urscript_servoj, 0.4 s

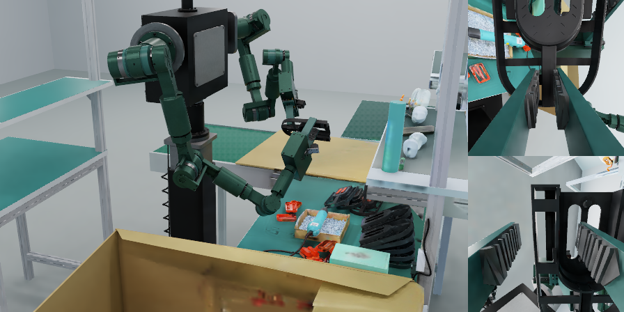R joints -81 102 97 -50 125 89 -35, 437 -25 364, 20 75 63, 1 65 -76, 53. L joints 60 104 -56 -120 -17 99 -73, 346 27 351, 30 -73 -62, -1 -65 76, 14. Torso joints 84. Base. Camera 854 -1714 891, -36 87 -34, 92 38 0
servoj([-1.4112, 1.7735, 1.6958, -0.8711, 2.1899, 1.5515, -0.6038]) # right
rq_move(85) # right
servoj([1.0505, 1.8187, -0.9734, -2.0860, -0.2912, 1.7205, -1.2748]) # left
rq_move(210) # left
set_torso([0.084])
set_base([0.000, 0.000, 0.0000])

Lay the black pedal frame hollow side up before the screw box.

servoj([-1.4108, 1.7730, 1.6937, -0.8718, 2.1902, 1.5482, -0.6118]) # right
rq_move(255) # right
servoj([1.0492, 1.8175, -0.9751, -2.0858, -0.2943, 1.7151, -1.2728]) # left
rq_move(255) # left
set_base([0.000, 0.000, 0.0001])
